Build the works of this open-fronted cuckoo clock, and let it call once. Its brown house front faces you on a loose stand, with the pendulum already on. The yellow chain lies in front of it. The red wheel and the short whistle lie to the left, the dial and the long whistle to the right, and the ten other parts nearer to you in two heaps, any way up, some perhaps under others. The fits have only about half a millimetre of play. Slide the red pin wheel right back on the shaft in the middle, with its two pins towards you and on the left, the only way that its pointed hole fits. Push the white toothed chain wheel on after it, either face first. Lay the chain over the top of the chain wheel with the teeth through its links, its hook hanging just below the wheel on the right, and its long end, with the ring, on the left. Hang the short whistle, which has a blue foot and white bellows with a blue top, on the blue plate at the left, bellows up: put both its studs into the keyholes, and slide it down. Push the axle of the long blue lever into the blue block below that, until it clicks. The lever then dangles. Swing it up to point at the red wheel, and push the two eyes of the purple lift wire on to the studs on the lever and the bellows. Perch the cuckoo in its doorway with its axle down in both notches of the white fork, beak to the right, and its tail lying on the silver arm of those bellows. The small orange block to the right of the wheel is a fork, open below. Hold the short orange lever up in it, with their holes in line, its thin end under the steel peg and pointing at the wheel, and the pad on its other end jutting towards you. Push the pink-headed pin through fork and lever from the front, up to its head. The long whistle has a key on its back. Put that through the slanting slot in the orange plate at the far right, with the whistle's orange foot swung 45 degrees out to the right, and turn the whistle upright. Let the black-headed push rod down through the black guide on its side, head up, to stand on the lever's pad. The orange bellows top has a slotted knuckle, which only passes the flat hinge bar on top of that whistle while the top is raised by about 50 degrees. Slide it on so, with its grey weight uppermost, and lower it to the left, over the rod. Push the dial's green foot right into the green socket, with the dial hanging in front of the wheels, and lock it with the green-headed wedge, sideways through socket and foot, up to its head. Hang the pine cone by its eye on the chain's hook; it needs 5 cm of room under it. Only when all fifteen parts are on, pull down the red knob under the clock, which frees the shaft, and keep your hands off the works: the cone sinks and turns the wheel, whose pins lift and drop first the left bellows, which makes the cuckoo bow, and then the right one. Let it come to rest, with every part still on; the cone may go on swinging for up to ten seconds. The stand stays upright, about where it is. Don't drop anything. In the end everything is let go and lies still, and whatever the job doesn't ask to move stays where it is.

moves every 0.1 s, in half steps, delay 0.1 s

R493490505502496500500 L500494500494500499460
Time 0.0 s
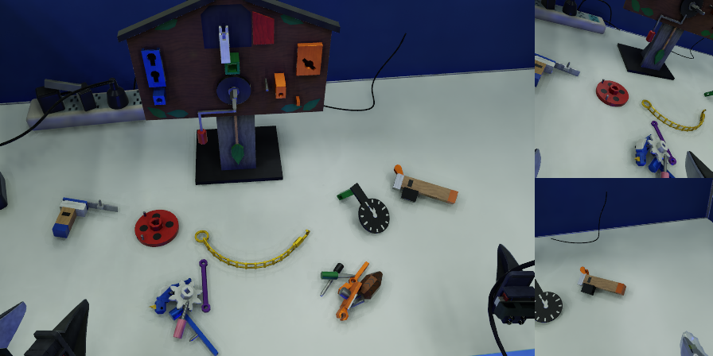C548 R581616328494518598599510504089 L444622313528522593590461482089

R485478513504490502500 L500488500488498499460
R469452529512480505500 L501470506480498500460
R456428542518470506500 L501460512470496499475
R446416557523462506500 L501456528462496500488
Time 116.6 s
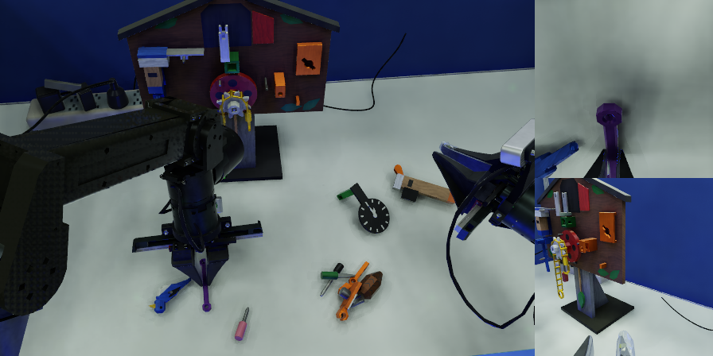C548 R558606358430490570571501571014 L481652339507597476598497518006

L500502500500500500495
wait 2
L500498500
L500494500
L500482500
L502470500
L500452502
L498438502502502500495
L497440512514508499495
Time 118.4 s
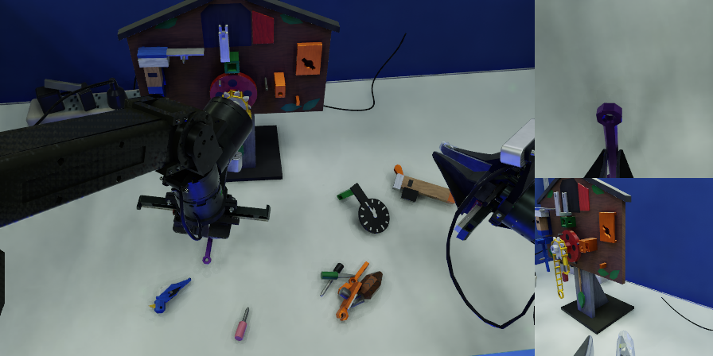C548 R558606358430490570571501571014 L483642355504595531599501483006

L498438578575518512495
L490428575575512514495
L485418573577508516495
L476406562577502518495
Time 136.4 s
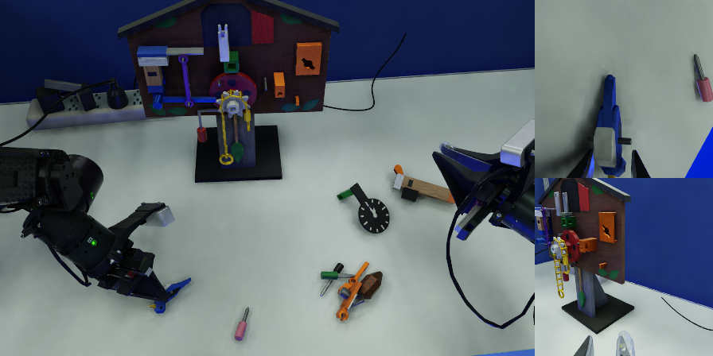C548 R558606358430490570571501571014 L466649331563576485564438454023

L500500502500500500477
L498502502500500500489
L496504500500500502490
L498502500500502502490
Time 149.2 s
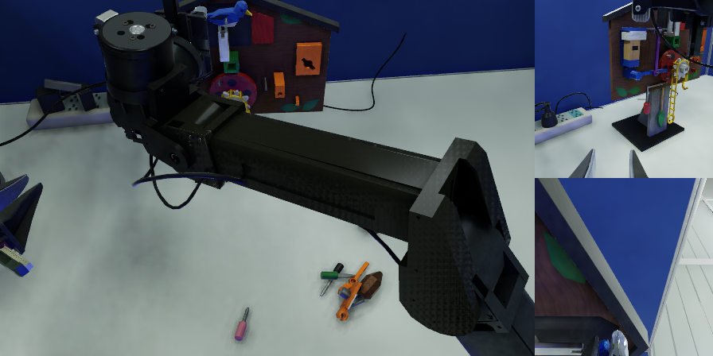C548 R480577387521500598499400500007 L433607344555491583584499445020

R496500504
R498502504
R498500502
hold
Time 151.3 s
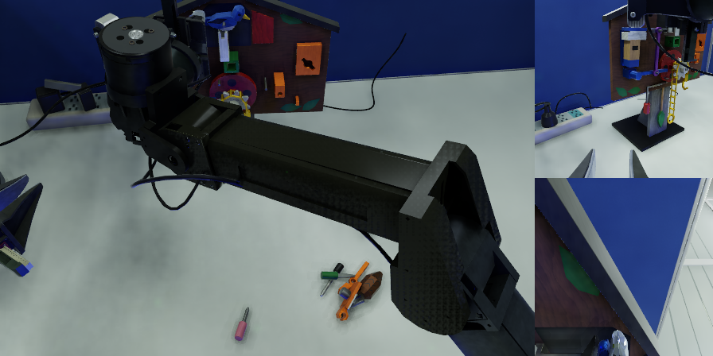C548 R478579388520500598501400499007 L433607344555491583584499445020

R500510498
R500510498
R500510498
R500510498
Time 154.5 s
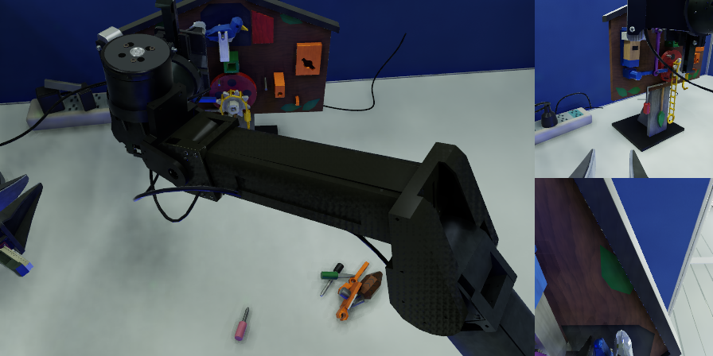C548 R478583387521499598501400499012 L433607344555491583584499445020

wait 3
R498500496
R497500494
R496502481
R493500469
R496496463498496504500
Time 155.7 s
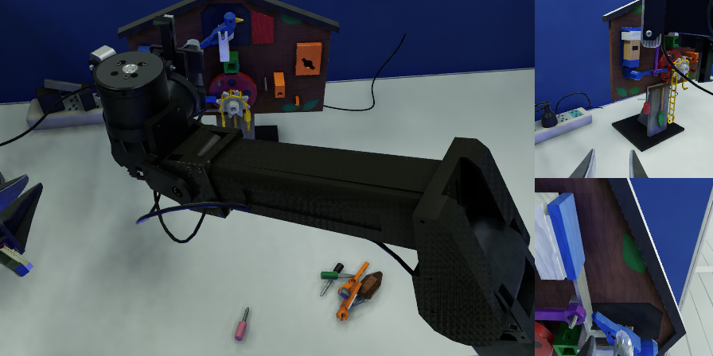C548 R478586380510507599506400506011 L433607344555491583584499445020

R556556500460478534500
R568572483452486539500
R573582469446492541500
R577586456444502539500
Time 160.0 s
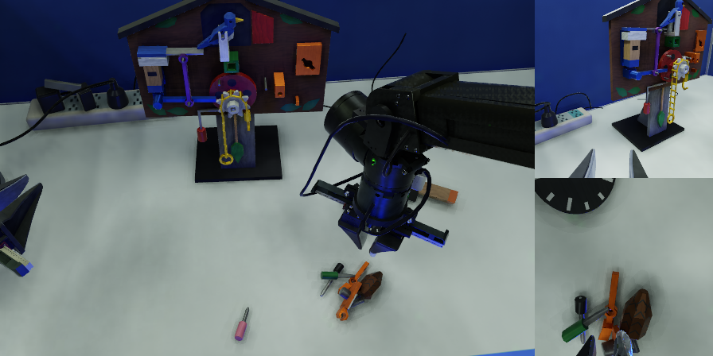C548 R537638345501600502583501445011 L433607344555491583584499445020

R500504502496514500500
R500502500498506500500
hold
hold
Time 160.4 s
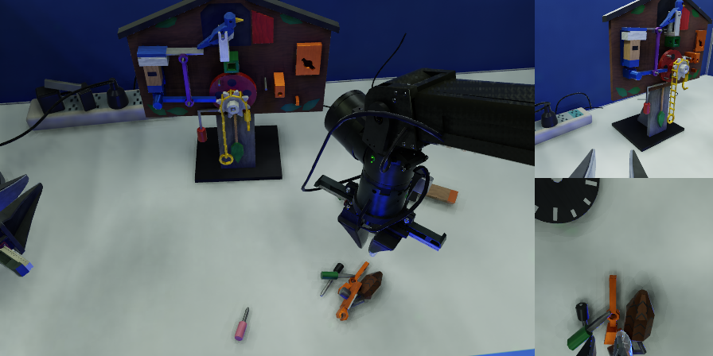C548 R537638345501600501580500440011 L433607344555491583584499445020

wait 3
R502512500
R502520502
R501534506
R501540508
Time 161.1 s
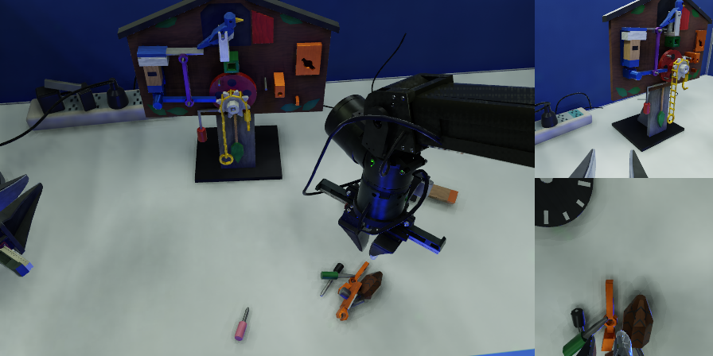C548 R538641345501600500580499439011 L433607344555491583584499445020

R501536508
R499528508
R499524506
R500520504
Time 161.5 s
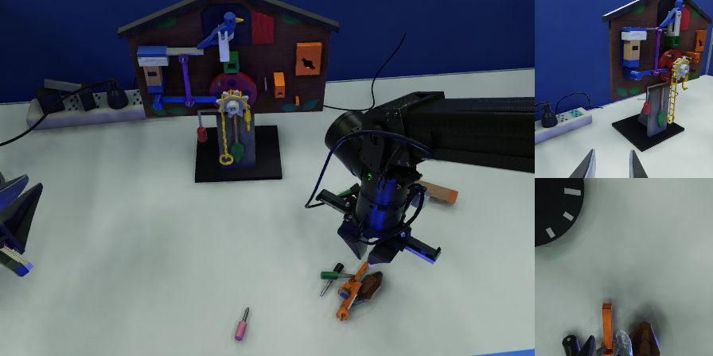C548 R538647346501600500579499439011 L433607344555491583584499445020

R500518504
R500514504
R500514502
R500514502
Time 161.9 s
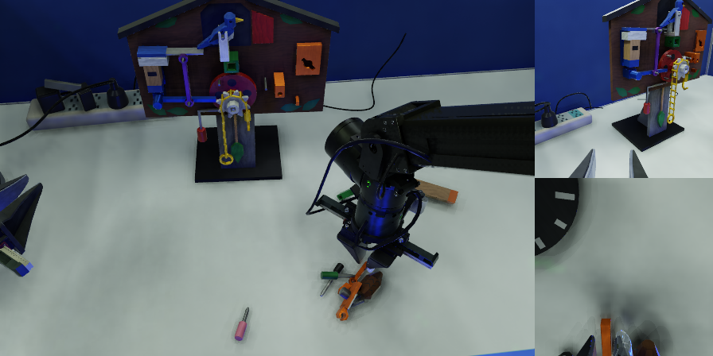C548 R538650346501600500579499439011 L433607344555491583584499445020

R498512502
R498508502
R500506502
R500504500
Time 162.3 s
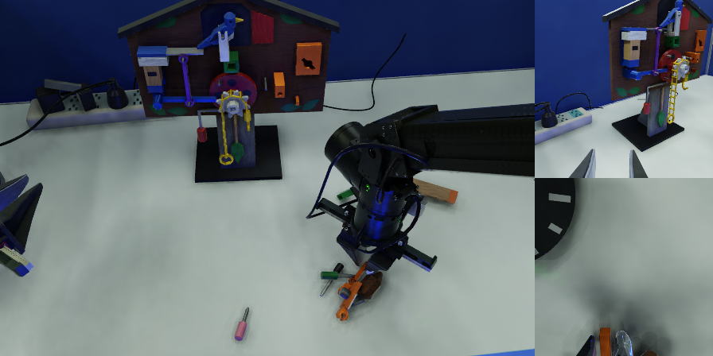C548 R538651347501600501579499439011 L433607344555491583584499445020

hold
hold
hold
R500502500500500500489
R498500502500500500489
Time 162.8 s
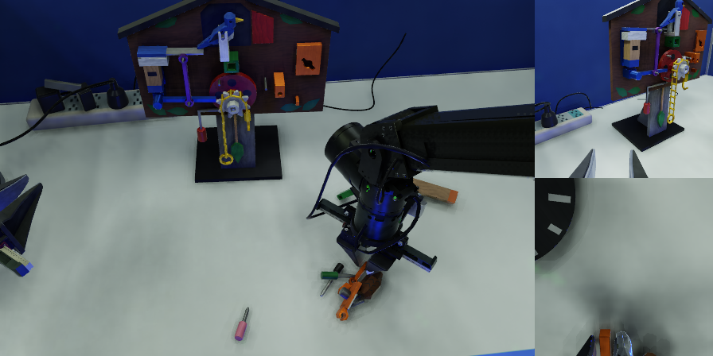C548 R538652347500600501579501439006 L433607344555491583584499445020

R502500498
R504502496
R504502496
hold
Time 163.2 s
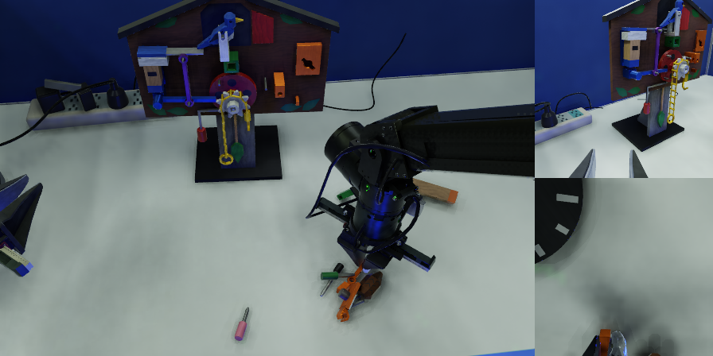C548 R538652347500600501579501439006 L433607344555491583584499445020

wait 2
R502500500
R502498502
R508496505
R511496509
R515496514
R516496518
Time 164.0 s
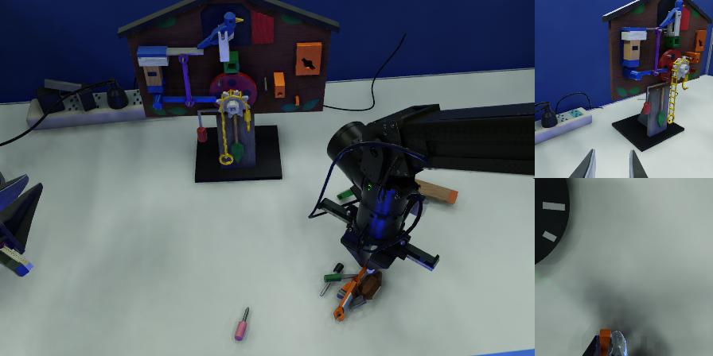C548 R540651347502600499579498439006 L433607344555491583584499445020

R514492520
R512486519
R507470515
R501454510
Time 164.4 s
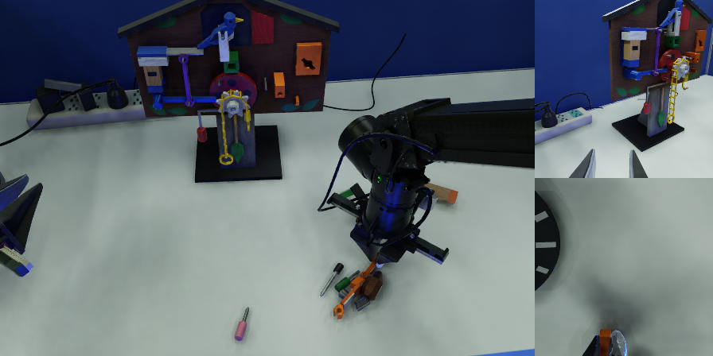C548 R544650349503600499579497439006 L433607344555491583584499445020

R488438517504504504496
R477428524504510504496
R460444538504520504496
R449464547502530504496
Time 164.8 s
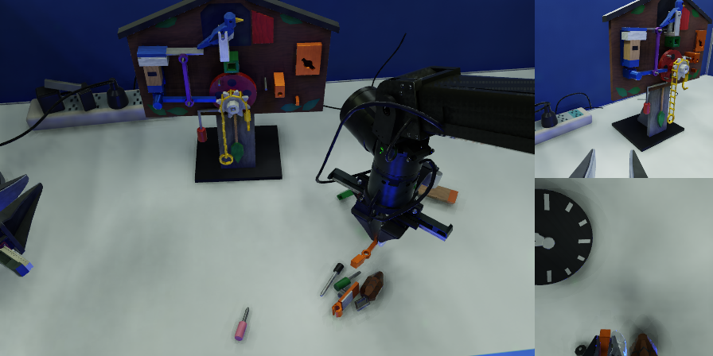C548 R541639354502600500575499434005 L433607344555491583584499445020

R454482538500526504496
R456500538502528504496
R454514540502528504496
R463514532502524504496
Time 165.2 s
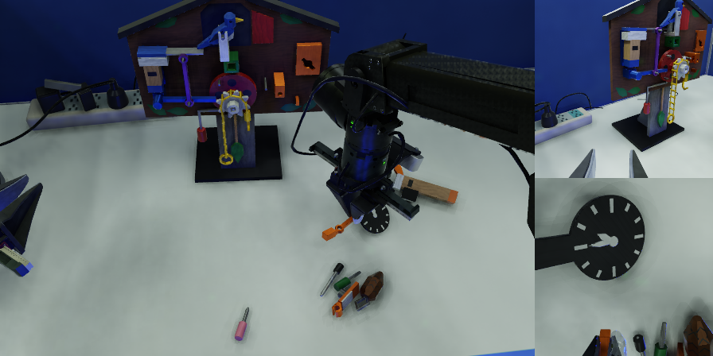C548 R533640362503600500563498423005 L433607344555491583584499445020

R476518520502516504496
R482522514504508504496
R484526515504506504496
R487514511504504504496
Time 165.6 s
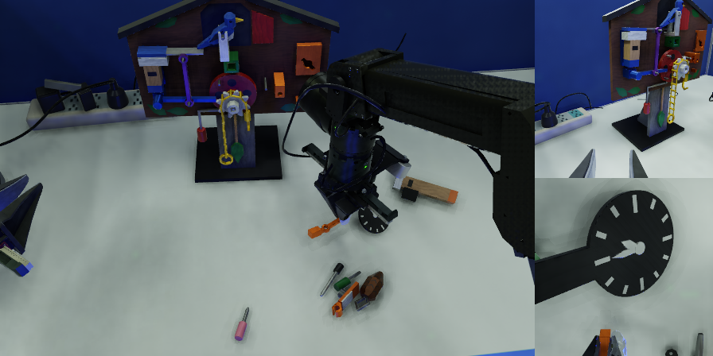C548 R531646364503600498558497418005 L433607344555491583584499445020

R489510509506502505496
R489508509506500505496
R491508509506500505496
R491508509504500504496
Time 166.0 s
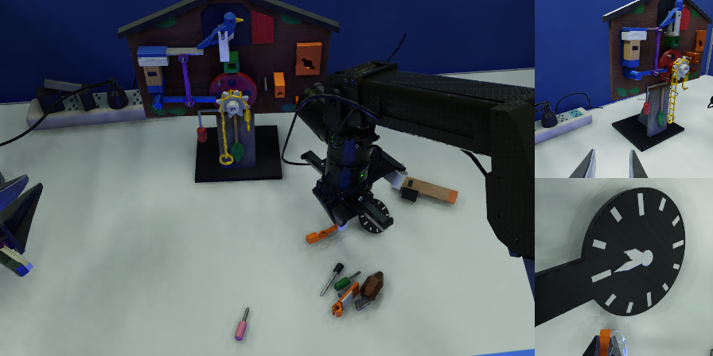C548 R531649364503600499557497418006 L433607344555491583584499445020

R491506507
R489506507504500504496
R489506507504500504496
R491504509504500504496
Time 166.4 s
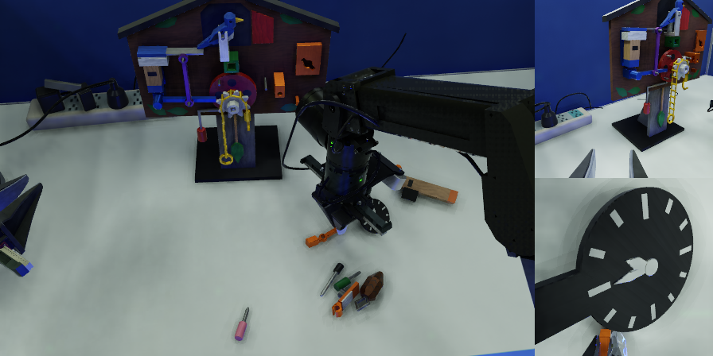C548 R531651364504600499557497418006 L433607344555491583584499445020

R491500507504500504496
R491500507504500504496
R491500507504500504496
R491500509504500504496
R491500509504500504496
R491500507504500504496
R491498507
R493500507
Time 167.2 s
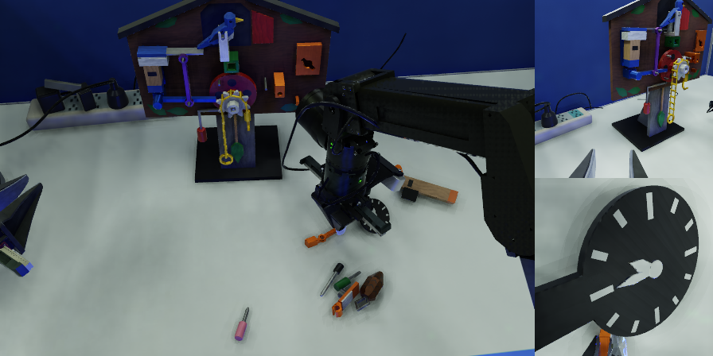C548 R530652364503600499557497418006 L433607344555491583584499445020

R493500505
R496500504502500502514
R500500502500500500509
R500500502500500500505
R498500504
R498500504
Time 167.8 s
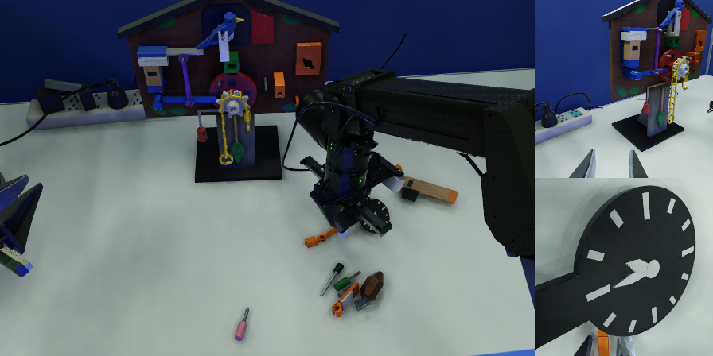C548 R530651364503600498557497418014 L433607344555491583584499445020

R498500504
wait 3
R498496502
R498492502
R498476502
R498462500
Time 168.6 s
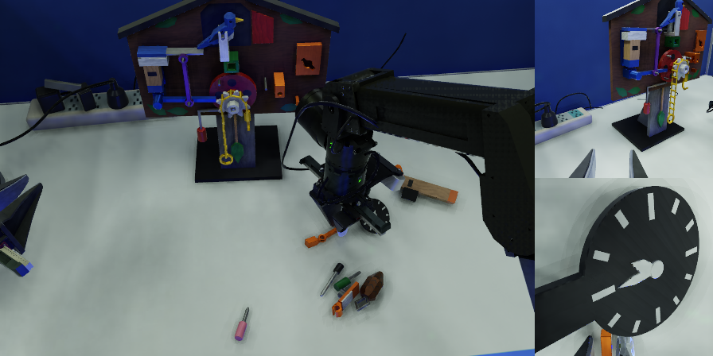C548 R530651364503600499557497418014 L433607344555491583584499445020

R501450494500492498500
R501442490500484498500
R497446486501468494500
R496458483499454492500
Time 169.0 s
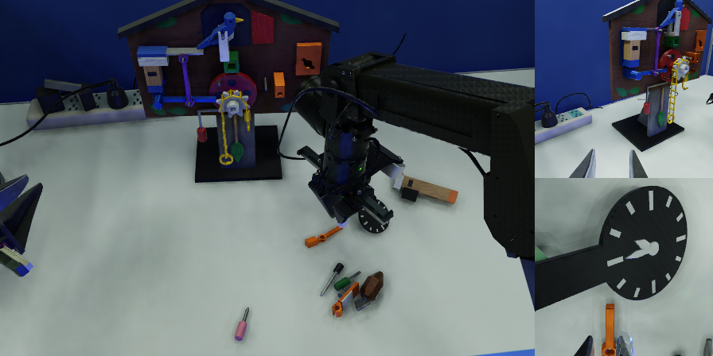C548 R529644364505600499564496423014 L433607344555491583584499445020

R494472477497440490500
R494480477495434487500
R496482479495430487500
R496482479493430487500
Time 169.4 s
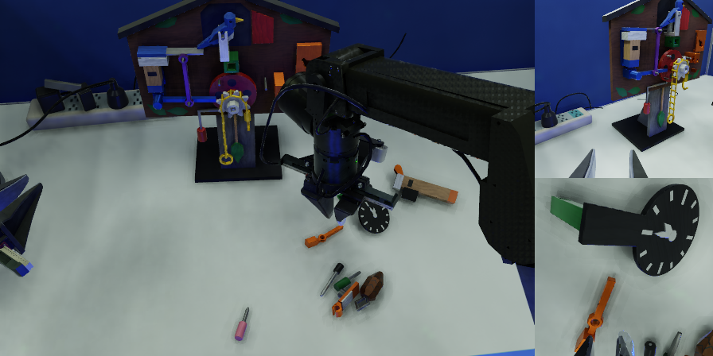C548 R527641361512599500588490454014 L433607344555491583584499445020

R496486478491430487500
R498486480491430485500
R498486480491430485500
R498486480489430485500
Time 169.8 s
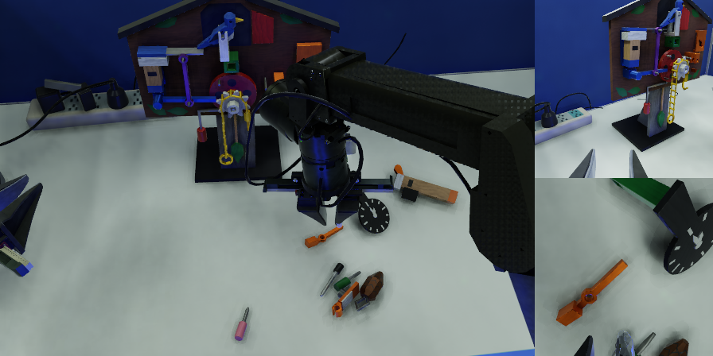C548 R525640358519598502598481496014 L433607344555491583584499445020

R496484481487430485500
R496484481487430485500
R497486486485430484500
R497488490485430484500
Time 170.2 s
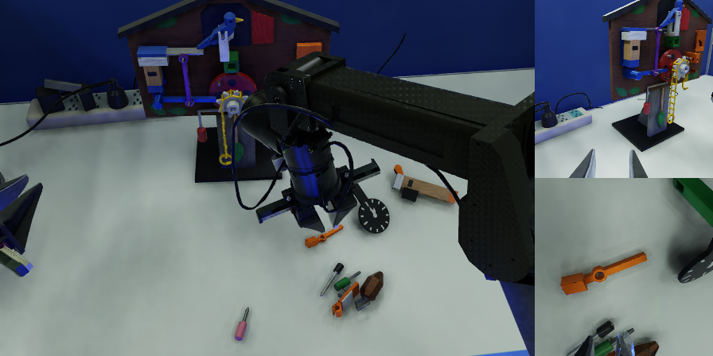C548 R522638355526596505588474540014 L433607344555491583584499445020

R494492495485430484500
R492492499485430484500
R492492501484430484500
R492492501484432482500
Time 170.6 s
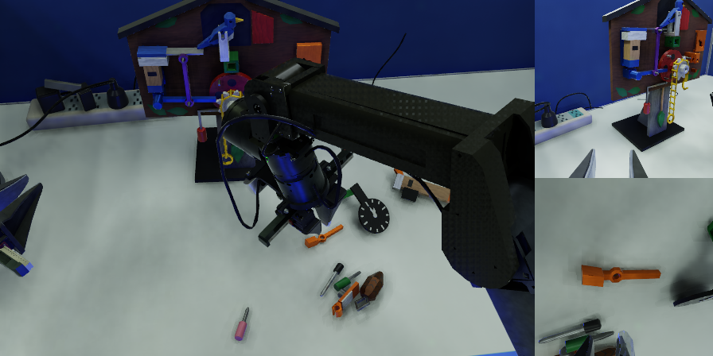C548 R519639355531595509560473575014 L433607344555491583584499445020

R492494501482432480500
R492494501482432480500
R492492499480432480500
R492490501480432480500
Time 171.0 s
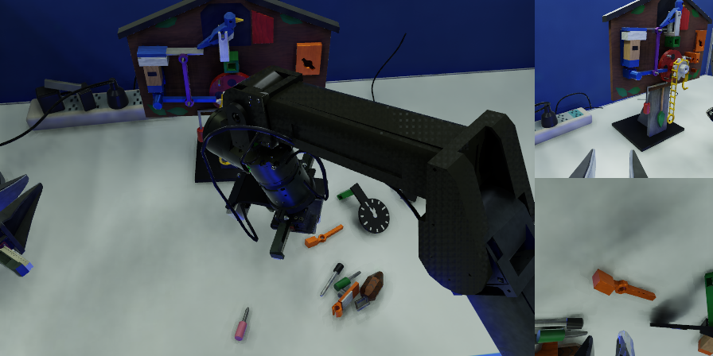C548 R516639355537592514521477595014 L433607344555491583584499445020

R490492499480434478500
R490492499478434478500
R492492497478440478500
R494492497480446480500
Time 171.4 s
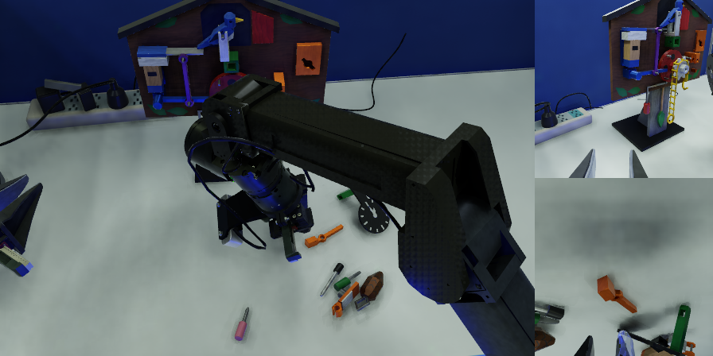C548 R513640355541589519479489597014 L433607344555491583584499445020

R498492498485460484500
R498492498489472489500
R502490498493484493500
R504490496496492496500
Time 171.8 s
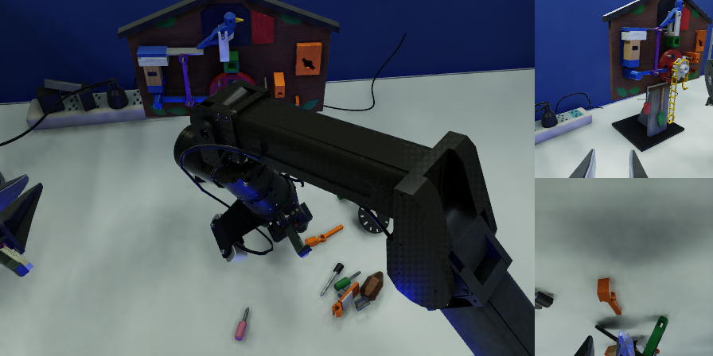C548 R512640355544587521460498592014 L433607344555491583584499445020

R504492496
R504492496
R502492496
R502490496
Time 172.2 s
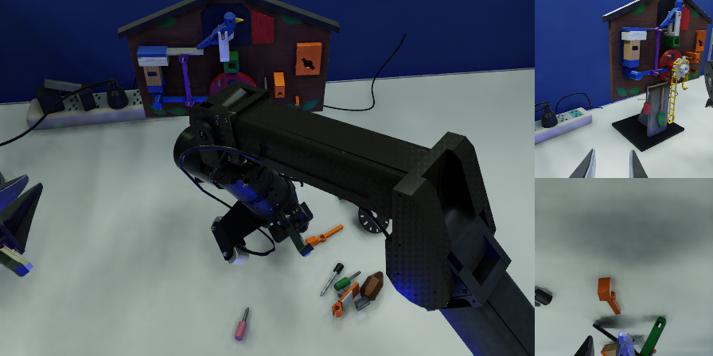C548 R512640355544587521459498591014 L433607344555491583584499445020

R502492496
R502492496
R500494498
R500496500
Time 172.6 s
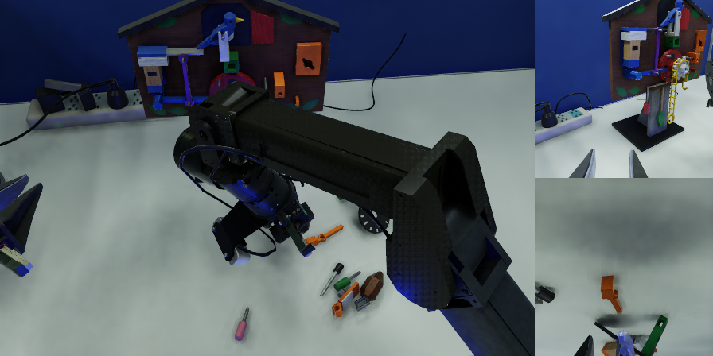C548 R512639355544587521459499591014 L433607344555491583584499445020

hold
hold
R502508500500502502507
R504516502500500502507
R504532504
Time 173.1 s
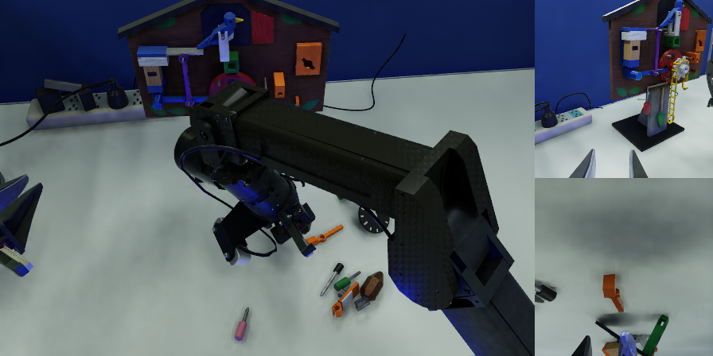C548 R513640354545587521459499591020 L433607344555491583584499445020

R503540506
R505536507
R505528507
R503522506
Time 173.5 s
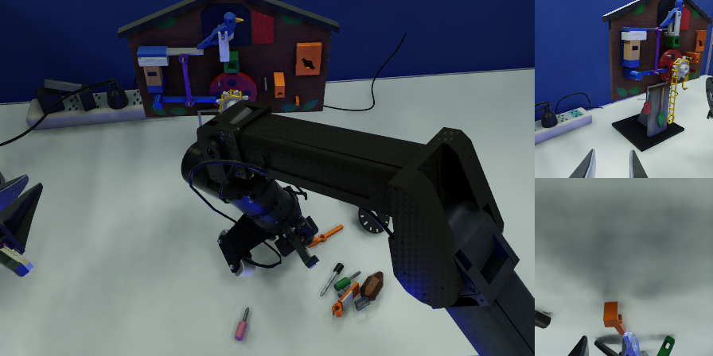C548 R514647355544587521458500591020 L433607344555491583584499445020

R503518506
R503516506
R502512504
R504512504
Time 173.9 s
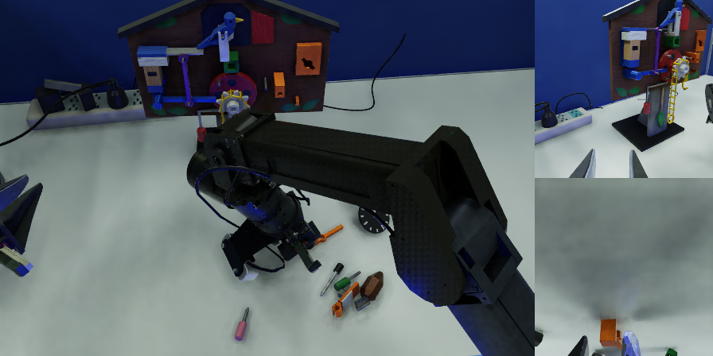C548 R515650355544587521458499591020 L433607344555491583584499445020

R506514505
R505510507
R501506506
R502504504
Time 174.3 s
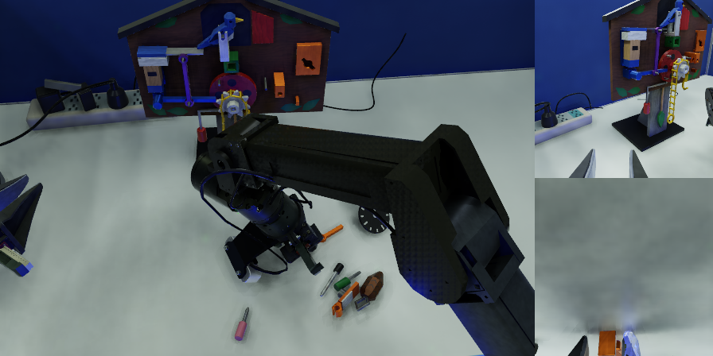C548 R516652356544587521458499591020 L433607344555491583584499445020

R500504502
hold
hold
hold
R502502502500500500480
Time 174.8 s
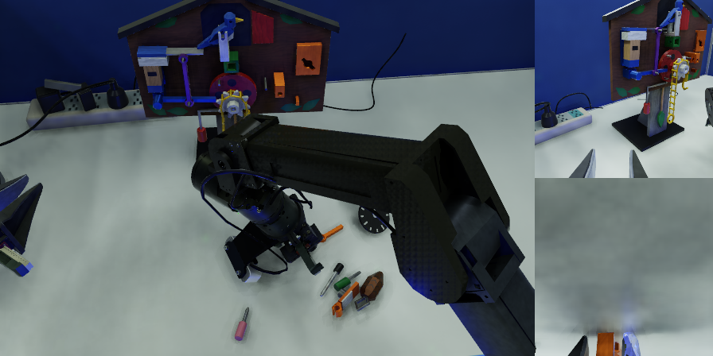C548 R516652356543588521458499591020 L433607344555491583584499445020

R502502500500500500481
R502502500500500500493
R500502500500500500493
R500500500500500500493
